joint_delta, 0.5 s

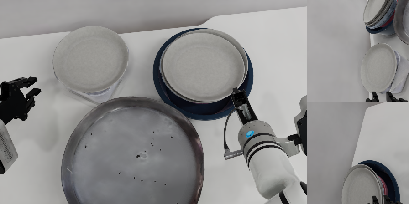R joints 25 129 61 123 -22 -105 -67, 389 -147 230, 68 -10 -72, -72 -28 -64, 15. L joints -30 -68 -29 -60 162 30 11, 497 266 184, 69 -52 -50, -60 -3 -80, 21. Camera 167 54 939, 32 -5 -95, -14 -99 0

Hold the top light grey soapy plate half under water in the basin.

R541489582471621488584500 L393553620449480446533499
